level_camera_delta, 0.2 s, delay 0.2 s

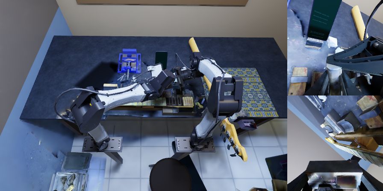R 133 699 486, -88 47 0, 35 65 -67, 62. L 119 683 481, 33 58 75, 87 -49 0, 18. Camera 873, 1 87 49, 100 -1 0

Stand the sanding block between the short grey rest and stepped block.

R500501500500500500486 L500501500500500500482
